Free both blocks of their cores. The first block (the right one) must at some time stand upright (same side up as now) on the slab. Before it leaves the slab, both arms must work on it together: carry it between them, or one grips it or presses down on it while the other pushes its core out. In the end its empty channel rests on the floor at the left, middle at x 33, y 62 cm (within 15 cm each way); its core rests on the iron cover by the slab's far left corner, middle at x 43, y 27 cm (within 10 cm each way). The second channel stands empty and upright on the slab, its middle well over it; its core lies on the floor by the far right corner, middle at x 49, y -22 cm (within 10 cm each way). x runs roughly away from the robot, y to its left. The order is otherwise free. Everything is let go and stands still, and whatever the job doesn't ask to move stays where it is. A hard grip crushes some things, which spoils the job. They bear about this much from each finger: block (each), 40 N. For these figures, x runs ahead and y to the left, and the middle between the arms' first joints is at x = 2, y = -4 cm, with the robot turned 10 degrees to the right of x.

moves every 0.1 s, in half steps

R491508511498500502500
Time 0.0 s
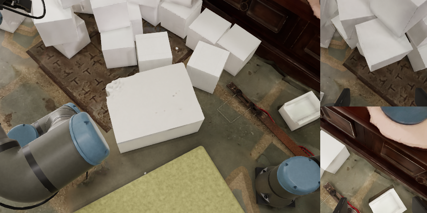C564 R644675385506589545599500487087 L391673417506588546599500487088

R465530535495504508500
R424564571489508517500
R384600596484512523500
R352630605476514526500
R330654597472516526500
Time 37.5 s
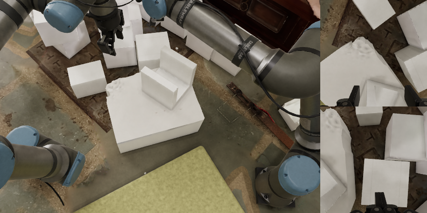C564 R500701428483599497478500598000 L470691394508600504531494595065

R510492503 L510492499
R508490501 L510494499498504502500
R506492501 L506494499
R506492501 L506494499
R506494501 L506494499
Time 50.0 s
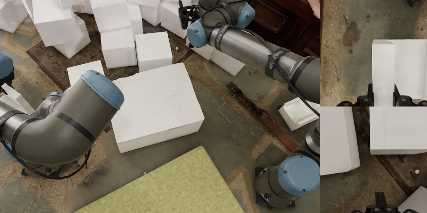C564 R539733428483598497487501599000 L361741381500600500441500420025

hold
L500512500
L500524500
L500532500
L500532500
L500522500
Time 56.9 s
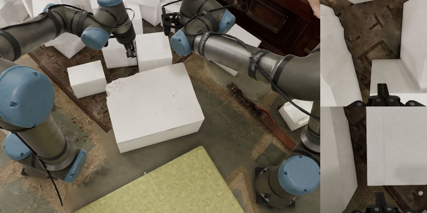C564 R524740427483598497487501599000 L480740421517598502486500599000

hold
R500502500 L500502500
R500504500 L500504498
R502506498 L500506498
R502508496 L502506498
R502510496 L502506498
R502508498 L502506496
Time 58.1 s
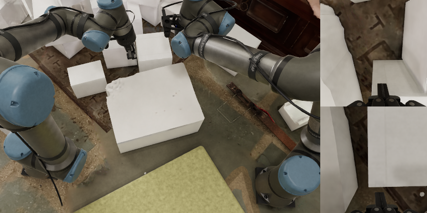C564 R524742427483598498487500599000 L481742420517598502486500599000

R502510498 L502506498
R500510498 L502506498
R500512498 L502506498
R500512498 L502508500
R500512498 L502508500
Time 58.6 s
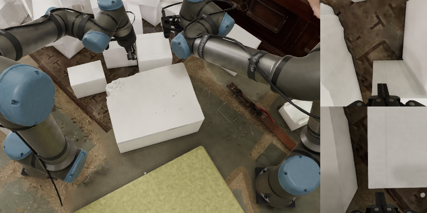C564 R524743427482598498487500599000 L481744420517598502486500599000

R500510498 L502506500
R502510498 L502506498
R502512498 L502506500
R502512498 L502508500
R500512498 L502506500
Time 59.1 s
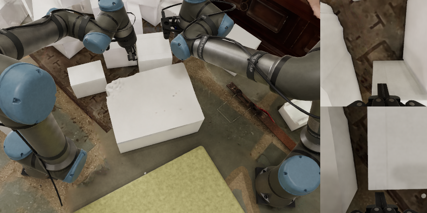C564 R523744426482598498487500599000 L481745421517598502486500599000

R500512498 L502506500
R500512498 L502506498
R500512498 L502508498
R500510498 L502508498
R500512498 L502506500
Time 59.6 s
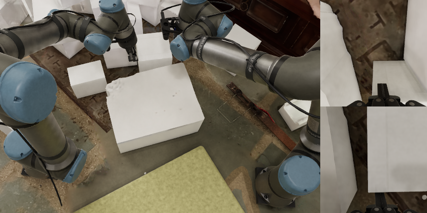C564 R523745426482598498487500599000 L482746420518598502486500599000

R502512498 L502506500
R502512498 L502506500
R502510498 L502506500
R500510498 L500504500
R500510498 L500504500
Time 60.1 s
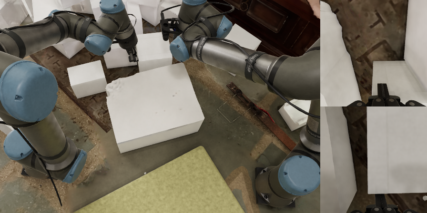C564 R523746426482598498487500599000 L482747421518598502486500599000

R500510498 L502506500
R500510496 L502508500
R500512496 L502506500
R500512496 L502506500
R500512498 L502506500
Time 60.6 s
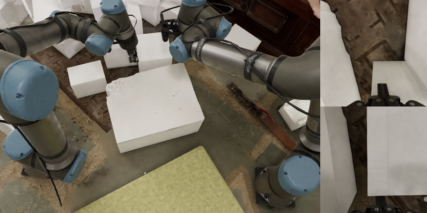C564 R522748426483598498487500599000 L482748421517598502486500599000

R500510498 L504506500
R500500500 L500500500
R500500500 L500500500
R502500500 L498498500
hold
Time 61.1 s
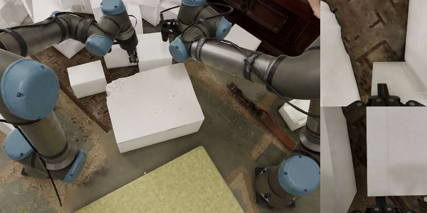C564 R522748426483598497487500599000 L482748421517598502486500599000

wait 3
R500504498 L504498498
R496506496 L508496497
R496498496 L508488499
R496488496 L504480502
R496462496 L504456502
R494436499 L504438502
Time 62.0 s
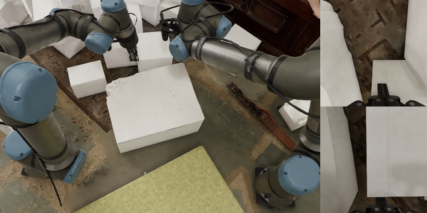C564 R523746426483599497487501599000 L483745420517599502486501599000

R494406499 L504408502
R494388499 L504392502
R494372499 L504374502
R494368499 L504372502
R497368486 L505370488
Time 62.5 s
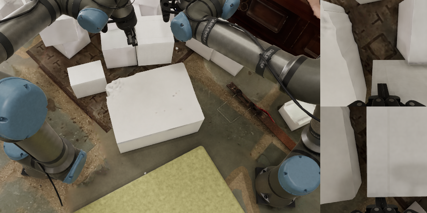C564 R523722426484599497487501599000 L483721420517599502486501599000

R498370474 L506374475
R503390440502498502500 L511392441
R507408415 L515412416
R508430403 L518432404
R507438413 L515438414502498500500
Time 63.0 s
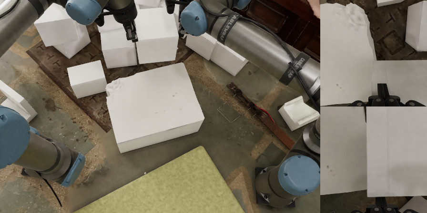C564 R524698413483599498486500599000 L485698407517599502486501599000

R502464448 L510462451
R498484476 L506482481
R496498496 L504498502
R496498496 L504498502
R496498498 L504498502
R496498498 L504498502
R496498498 L504498502
R496498498 L504498502
R497502488500498500500 L505502490
R498506478 L508506479
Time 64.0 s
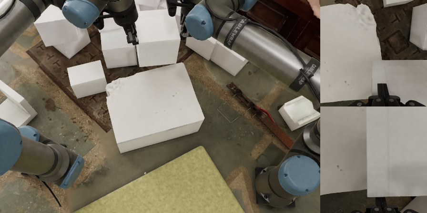C564 R525695406483599498486500599000 L486694399517599502485500599000

R499508468500496500500 L509510469
R500506472 L510510473
R498506472 L508510473500498498500
R498508472500498502500 L508508473
R497508470 L509508469500498498500
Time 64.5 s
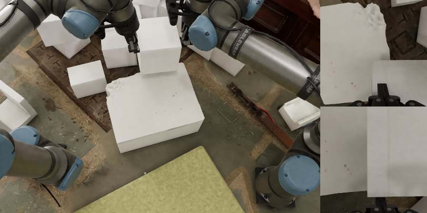C564 R526697399484599497484500599000 L487696393517599502484500599000

R500508472500496502500 L510508471502498500500
R500506472 L510510473
R497508470 L508510473
R497508468 L508510471500498498500
R498508472500498502500 L508508473
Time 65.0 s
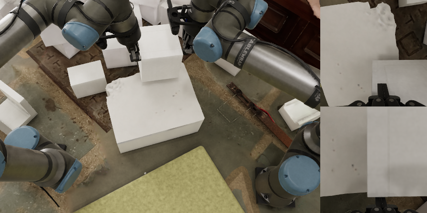C564 R527700393484599497483500599000 L488699386517599503482500598000

R500506472 L510508473
R500506472500496502500 L510508471
R499508468 L509508469500498500500
R498506472 L508508473
R498508472 L508508473
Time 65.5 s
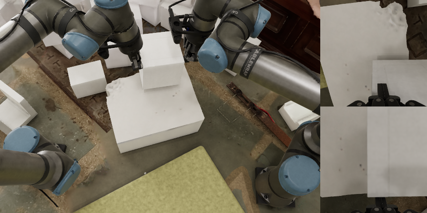C564 R528702387483599497481500598000 L489701380516599503481500598000

R498506472500498502500 L508510473502498498500
R499508470 L510510471
R500506472500496502500 L508508473
R498508472 L508508473
R498508472 L508508471500498500500
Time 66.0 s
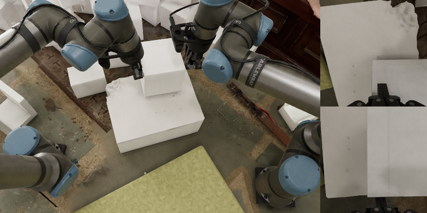C564 R529705381483599497480500598000 L490704373517599503480500598000

R499508470 L510510471
R500506472500498500500 L508508473
R500506472 L508508473502498498500
R498508472500496502500 L508508473
R499508470 L510508471
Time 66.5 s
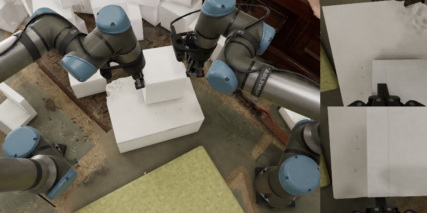C564 R530707375484599496478500598000 L491706366517599504478500598000

R500508472 L508508475
R498510476 L508512477500498498500
R498514480 L507516483
R497518488 L505518490
R495518492 L504520496
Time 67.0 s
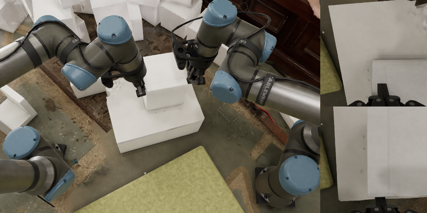C564 R531710371483599496478500598000 L492710362517599504477500597000

R504512500 L494512499
R514504503 L484504495
R516500503500498500536 L486498497500500500536
R510498501500498500536 L492500499500500500536
R501500508500498498535 L497500508500500500535
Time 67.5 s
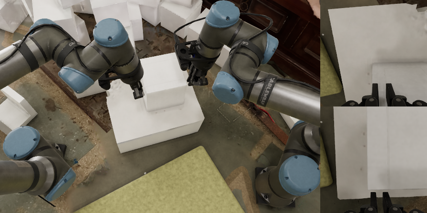C564 R532712372483598496477500597012 L490711361517598504477500597014

R497502516500500500524 L496500518500500500522
R494502525500500500511 L496502522500500500510
R494502525 L496504524
R494500525 L496502524
R494502523 L496504524
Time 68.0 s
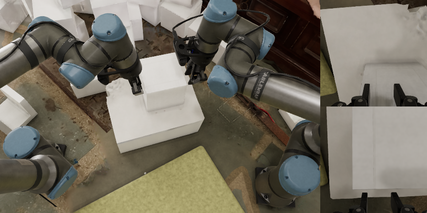C564 R532712377483598496477500597036 L488712366517598504477500597037

R492502523 L496502524
R492502523 L496502524
R494500525 L496502524
R494500525 L496502524
R494502525 L496502526
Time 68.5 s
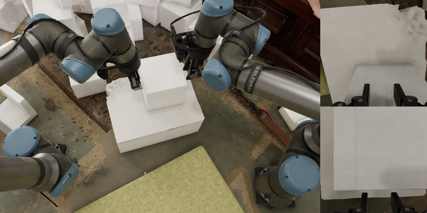C564 R531713381483598496477500597036 L487712371517598504477500597037

R492502525 L496500526
R494500519 L498500520
R495500512 L499500512
R492500505 L507500507
R488500501 L513500507
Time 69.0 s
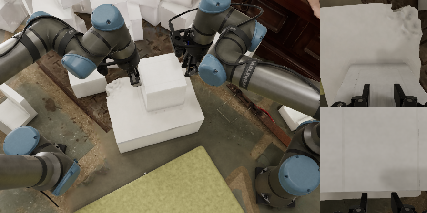C564 R529713385483598496477500597036 L487713375517598504477500597037

R486498497 L514500505
R486498497 L512500503
R500490502 L516492505
R512484505 L523484506
R514484503 L521484506
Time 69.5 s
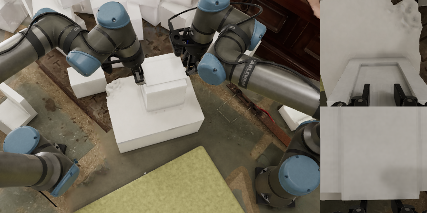C564 R529712385483599496477500597036 L491711376517598504477500597037

R508488501 L512490503
R516482503 L521486506
R529472506 L533476509
R551456512 L557458515
R565446515 L572448516
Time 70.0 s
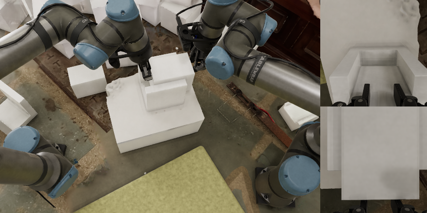C564 R537707387484599496477500597036 L498706378517598504477500597037

R586432521 L592434520
R594424522 L598430524
R598420524 L605426525
R598420524 L605426525
R584432519 L588438521
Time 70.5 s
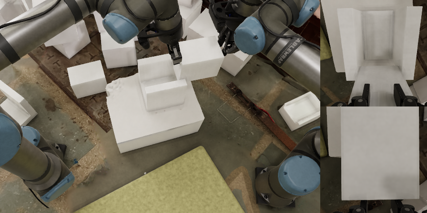C564 R559691392483599496477500597036 L520689383517598504477500597037

R567444514 L574448518
R535470507 L539474509
R512486503 L518490504
R496496498
R496496498
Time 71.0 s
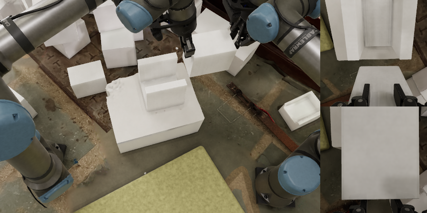C564 R566686394483599496477500597036 L527685385517598504477500597037

R498496498
R498496498
R496496498
R496498498
R498504502500506500500 L505504512500506500500
R500510504500512500500 L506512522500512500500
R501514506500516500500 L506516528500516500500
R501514506500514502500 L506514526500514500500
R501514506500514502500 L508514525500514498500
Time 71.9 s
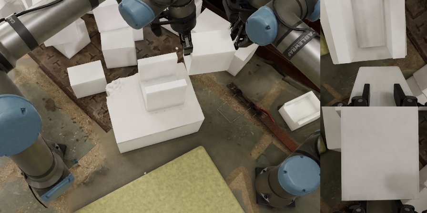C564 R567688395483599498486500599036 L527688389516599502486500599037

R502514506500514502500 L508514527500514498500
R501514506500514500500 L508516527500514498500
R501512506500514500500 L508516525500514500500
R501512506500514502500 L508514525500514498500
R501514506500514502500 L508514525500516498500
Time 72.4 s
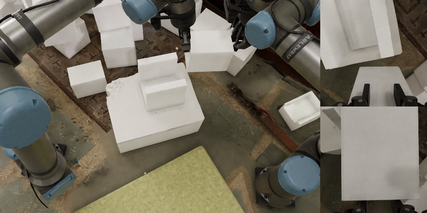C564 R568692396483599499497500600036 L528691395517599500497500600037

R501516506500514502500 L508516527500516498500
R499514506500514500500 L508516525502514500500
R499514506500514502500 L510514525500514500500
R499512508500514502500 L510514525500514498500
R499516508500514502500 L510516527500516498500
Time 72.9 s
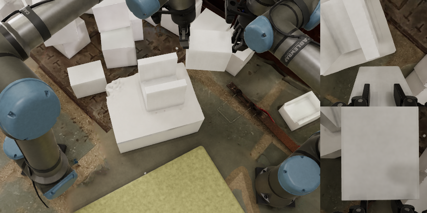C564 R568696398483599501509500600036 L529695401517599498509500600037

R499512506500514500500 L510514523500514498500
R499514506500514500500 L510516523500514500500
R499514506500514500500 L510514523500514498500
R497516508502514502500 L510516525500516498500
R499516508502514502500 L512514525500514498500
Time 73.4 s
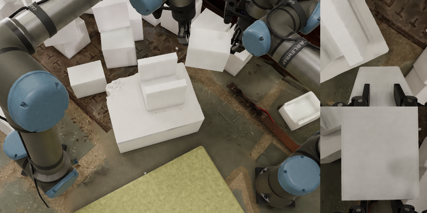C564 R569699399483599503519500598036 L530698407517599497519500598037

R497514508500514502500 L512514523500514500500
R497514508500514500500 L512516523500514500500
R497514508500516500500 L512516525500516500500
R497514508500514500500 L512516523500514498500
R495514508500514502500 L512516521498514498500
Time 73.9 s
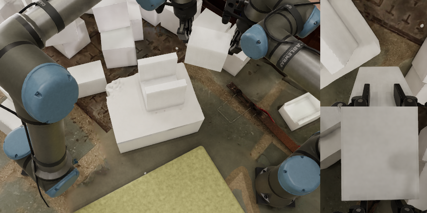C564 R569703401484599505531500595036 L531702413516599495531500595037

R495516508500514502500 L512516523498516498500
R497516508502516502500 L514516525498516498500
R497514508502514500500 L512514521500514498500
R497514508500514500500 L514516521500514498500
R495512508500514502500 L512516521500516500500
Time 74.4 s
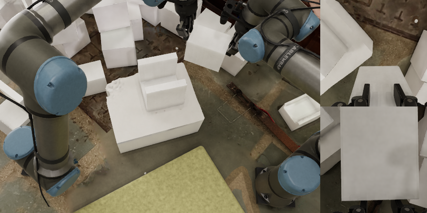C564 R569706403485599507542500591036 L533706419516599493542500591037

R495514510500514502500 L514518523500516500500
R495514510502514502500 L512516521500514500500
R495514510502514500500 L514518521500514498500
R495516508500514500500 L514518521498514498500
R493516509500514500500 L514520521498516500500
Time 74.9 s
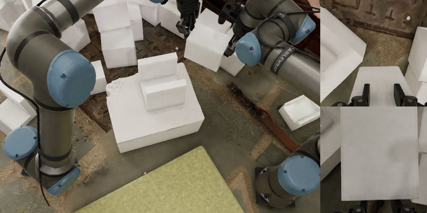C564 R569710404486599509552500585036 L535710425515599491552500586037

R493518511500514502500 L514518519498514500500
R495518510502512502500 L513520517500514500500
R495520510502512502500 L513524515500512498500
R495522510502512500500 L513526515500514498500
R493522511500512500500 L513524515498512500500
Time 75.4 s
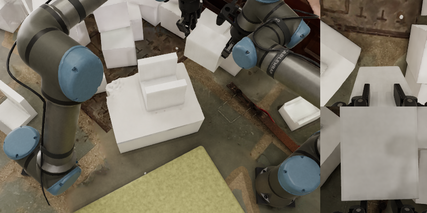C564 R569715406486599510560500580036 L536714429514599490559499580037

R493524509500510500500 L513526513498510500500
R495526506500508502500 L513528509498508500500
R495526506502508502500 L511532507500508498500
R495526506502506502500 L511532507500508498500
R495526506 L508532503500506498500
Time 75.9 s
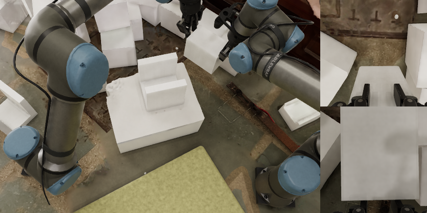C564 R568722407487599511566500575036 L538721433513599490565499576037

R494528504 L508534499
R496530504500502500500 L506534496
R496528504 L508534497498502500500
R496528504 L506534496
R496528502 L506534496
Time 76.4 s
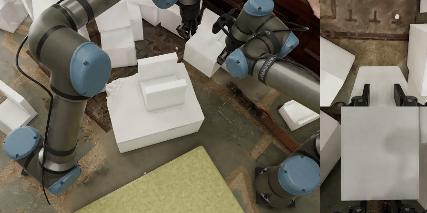C564 R568729407488599511566500575036 L538728434513599489566500575037

R496530502 L505534494
R496528502 L505532494
R496528502 L505534494
R496528502 L505534494
R496530502 L505536494
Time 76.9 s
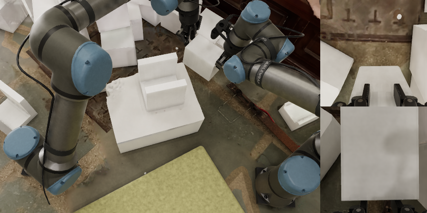C564 R568736407488599511566500575036 L538735434513599489566500575037

R496528502 L505534494
R496528502 L505534494
R496530502 L505534494
R496532502 L505536494
R496528502 L505534494
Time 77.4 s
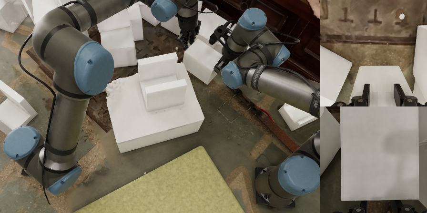C564 R568743407488599511566500575036 L538742434513599489566500575037

R496528502 L505534494
R496528502 L505534494
R496530502 L505536494
R496526502 L505534494
R496528502 L505534494
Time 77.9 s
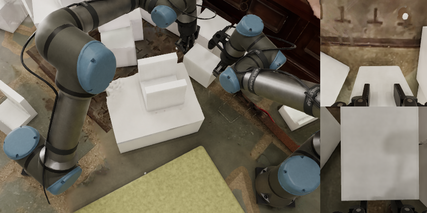C564 R568750407488599511566500575036 L538749434513599489566500575037

R496528502 L505534494
R496520502 L505524494
R496516502 L505522494
R496518502 L505524494
R504512496 L498518500
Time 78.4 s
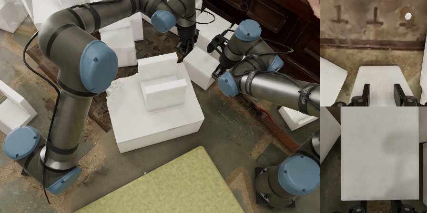C564 R568755407488599511566500575036 L538754434513599489566500575037

R511502489 L489508507
R511468489 L489472509
R507442493 L493444507
R502404500500500500506 L500402504500500500506
R502384500500500502506 L498386504500500500506
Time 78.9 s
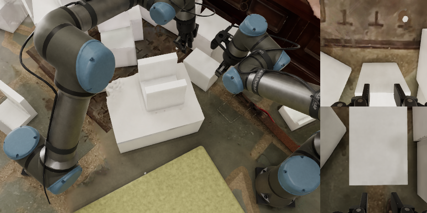C564 R570744406487599511566500575038 L537744435513598488566501575040

R500372500502500502536 L498372504502500500535
R500370500502500500530 L500372502502500498530
R500394500500500500540 L500394500502500500540
R500416500500500500533 L500416500500500500532
R500458500500500500521 L500458500500500500520
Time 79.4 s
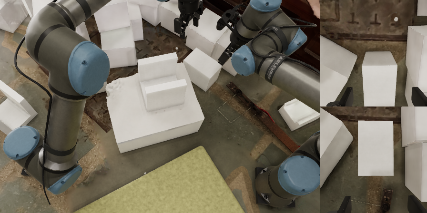C564 R570720406487599511566500575083 L536720435513599488566500575084

R500480500502500500509 L502480502500500500507
hold
hold
hold
hold
